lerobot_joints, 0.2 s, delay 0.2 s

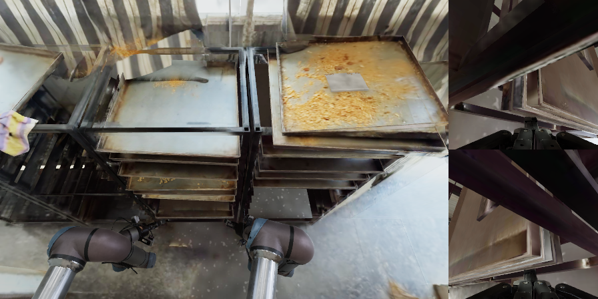R joints 75 11 84 -215 -42 -166, 622 -132 294, 50 64 -58, 0 -67 -74, 1. L joints 86 14 77 -224 -128 148, 621 242 295, 50 -64 -58, 0 -67 74, 1. Camera 266 -125 1674, 53 0 -85, 0 -100 -1
{"right_j1.pos": 75.4, "right_j2.pos": 11.3, "right_j3.pos": 83.8, "right_j4.pos": -215.2, "right_j5.pos": -41.9, "right_j6.pos": -166.4, "right_grip.pos": 1, "left_j1.pos": 86.5, "left_j2.pos": 13.7, "left_j3.pos": 77.2, "left_j4.pos": -224.4, "left_j5.pos": -127.6, "left_j6.pos": 148.0, "left_grip.pos": 1}

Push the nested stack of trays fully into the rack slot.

{"right_j1.pos": 75.1, "right_j2.pos": 11.3, "right_j3.pos": 85.6, "right_j4.pos": -216.5, "right_j5.pos": -41.7, "right_j6.pos": -166.9, "right_grip.pos": 46, "left_j1.pos": 86.4, "left_j2.pos": 13.7, "left_j3.pos": 78.8, "left_j4.pos": -226.0, "left_j5.pos": -127.5, "left_j6.pos": 147.9, "left_grip.pos": 18}
